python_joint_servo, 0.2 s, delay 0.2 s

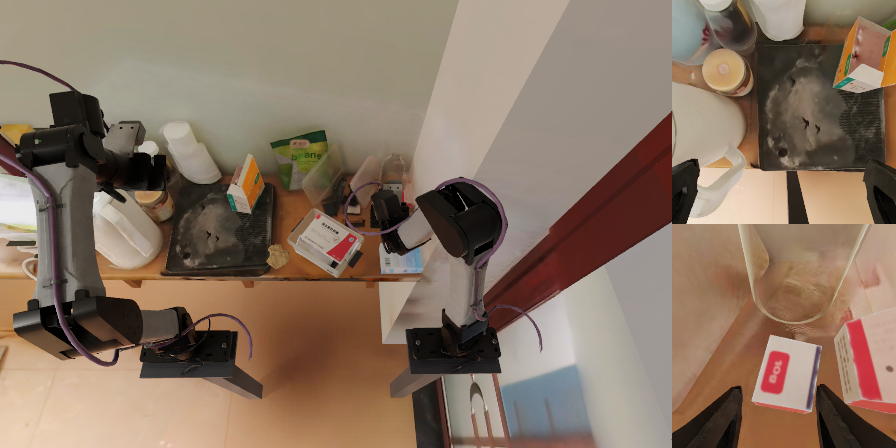R joints 28 113 35 36 26 17, 392 -187 20, 80 -7 -59, -6 -100 4, 41. L joints 13 74 90 -79 5 11, 274 356 316, 47 1 -88, 2 -100 0, 90. Camera -184 -23 922, 50 -1 -87, -1 -100 1
right.servo_j([0.482, 1.966, 0.619, 0.631, 0.454, 0.305])
right.gripper.move(0.041)
left.servo_j([0.229, 1.291, 1.573, -1.373, 0.095, 0.189])
left.gripper.move(0.090)

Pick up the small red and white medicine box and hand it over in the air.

right.servo_j([0.517, 1.989, 0.711, 0.477, 0.574, 0.473])
